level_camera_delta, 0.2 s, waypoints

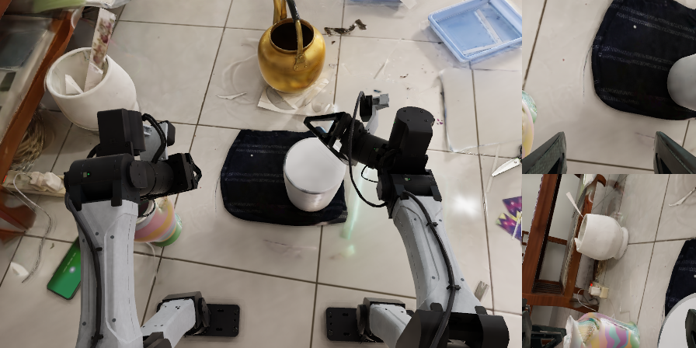R 76 597 357, -80 22 56, 36 92 17, 98. L -198 605 267, 20 89 40, 96 -26 10, 56. Camera 861, -6 91 40, 100 7 0

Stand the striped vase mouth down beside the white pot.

R484486511485511513500 L463497494493479513499
